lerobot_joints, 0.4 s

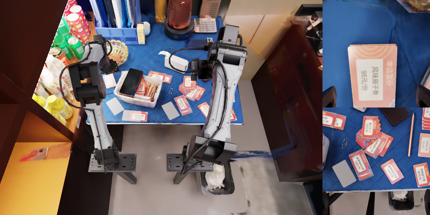R joints -13 76 97 -85 -6 -11, 268 -221 298, 45 0 -89, -2 -100 -1, 98. L joints 8 127 104 -58 -2 -13, 459 244 48, 15 6 -99, 36 -93 0, 81. Camera -174 -39 869, 47 -1 -88, 0 -100 1
{"right_j1.pos": -13.2, "right_j2.pos": 76.2, "right_j3.pos": 96.9, "right_j4.pos": -84.5, "right_j5.pos": -5.7, "right_j6.pos": -10.9, "right_grip.pos": 100, "left_j1.pos": 7.9, "left_j2.pos": 126.7, "left_j3.pos": 103.6, "left_j4.pos": -57.9, "left_j5.pos": -2.2, "left_j6.pos": -13.1, "left_grip.pos": 83}

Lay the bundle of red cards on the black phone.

{"right_j1.pos": -13.2, "right_j2.pos": 76.2, "right_j3.pos": 96.9, "right_j4.pos": -84.5, "right_j5.pos": -5.7, "right_j6.pos": -10.9, "right_grip.pos": 100, "left_j1.pos": 8.1, "left_j2.pos": 127.1, "left_j3.pos": 102.5, "left_j4.pos": -56.7, "left_j5.pos": -2.2, "left_j6.pos": -12.6, "left_grip.pos": 81}
